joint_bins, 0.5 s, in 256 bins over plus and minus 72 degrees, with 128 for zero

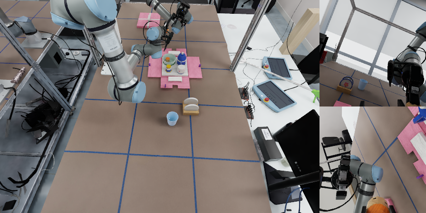R joints 24 -54 96 -24 96 121, 397 96 283, 27 86 -43, -39 -31 -87, 39. L joints -50 -130 -50 -241 -125 -64, 500 178 296, -9 -100 0, -91 8 40, 54. Camera 401 -1120 1004, -2 56 -83, 100 4 0

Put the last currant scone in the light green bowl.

131 148 110 42 137 119 114 127 127 128 130 129 128 156
